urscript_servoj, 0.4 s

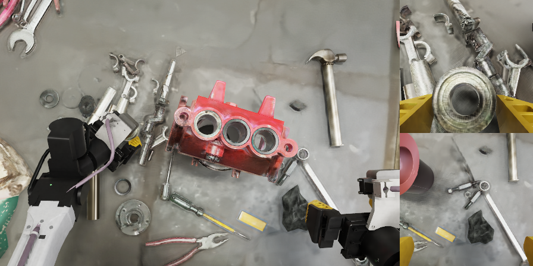R joints -12 77 98 -85 -6 -11, 272 -268 314, 45 2 -89, 2 -100 -1, 94. L joints -3 103 59 -9 27 31, 425 131 73, 50 -48 -72, -69 -72 0, 52. Camera 349 9 808, 9 -8 -99, -2 -100 7
servoj([-0.2036, 1.3446, 1.7097, -1.4787, -0.1039, -0.1957]) # right
rq_move(0) # right
servoj([-0.0566, 1.8060, 1.0239, -0.1551, 0.4775, 0.5471]) # left
rq_move(113) # left

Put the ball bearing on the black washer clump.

servoj([-0.0814, 1.5564, 0.7468, -0.0958, 0.3767, 0.4309]) # left
rq_move(148) # left
